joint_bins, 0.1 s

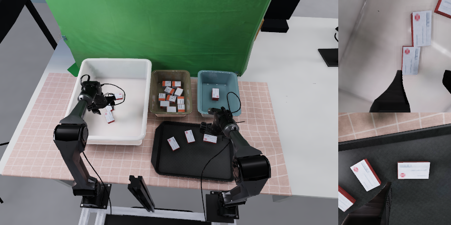R joints 11 90 -58 -2 55 22, 300 -245 94, 12 -2 -99, -17 -99 0, 94. L joints 2 109 -86 -1 65 -27, 400 316 99, 10 0 -100, 50 -86 5, 63. Camera -142 -46 1029, 51 3 -86, 6 -100 1

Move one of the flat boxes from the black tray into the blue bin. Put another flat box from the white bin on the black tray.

128 131 130 127 123 129 236 128 133 126 128 129 128 162
